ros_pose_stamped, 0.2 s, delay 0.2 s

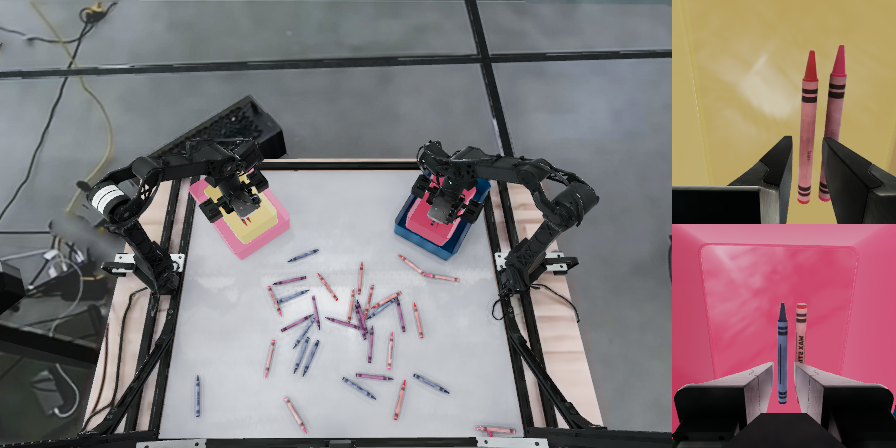R 207 -289 34, -1 0 -100, -52 -85 0, 17. L 221 280 33, 0 1 -100, -61 79 0, 16. Camera -296 10 1036, 42 0 -91, -1 -100 0
right_pose: {position: {x: 0.2068, y: -0.2891, z: 0.0342}, orientation: {x: 0.963, y: -0.270, z: -0.003, w: 0.000}}
right_gripper: {position: 0.0167}
left_pose: {position: {x: 0.2208, y: 0.2798, z: 0.0328}, orientation: {x: -0.322, y: 0.947, z: 0.002, w: 0.003}}
left_gripper: {position: 0.0160}

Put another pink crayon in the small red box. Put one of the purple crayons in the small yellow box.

right_pose: {position: {x: 0.1915, y: -0.2820, z: 0.0859}, orientation: {x: 0.964, y: -0.267, z: -0.003, w: -0.001}}
right_gripper: {position: 0.0261}
left_pose: {position: {x: 0.2032, y: 0.2676, z: 0.0799}, orientation: {x: -0.331, y: 0.944, z: -0.001, w: 0.002}}
left_gripper: {position: 0.0258}
